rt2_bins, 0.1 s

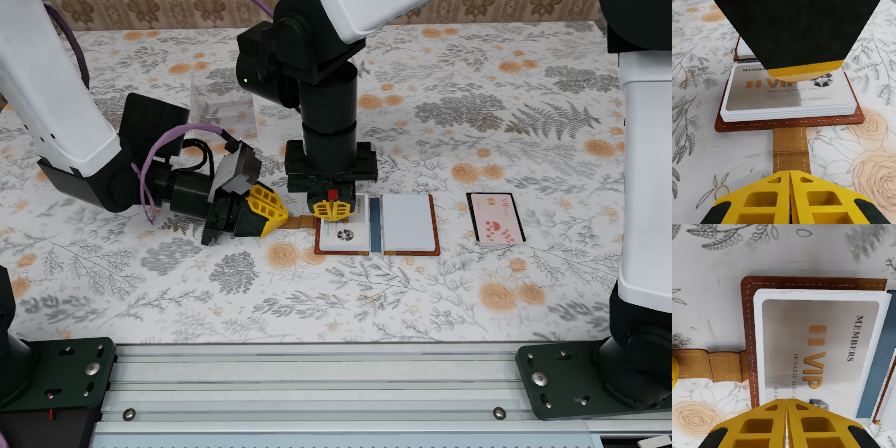R 204 -18 36, -5 0 -100, 1 -100 0, 0. L 216 54 13, -3 -93 -37, -100 5 -4, 0. Camera -161 -33 457, 63 2 -77, 0 -100 -2

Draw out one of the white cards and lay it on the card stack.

0 128 128 128 128 128 129 255 128 128 128 128 128 128 255
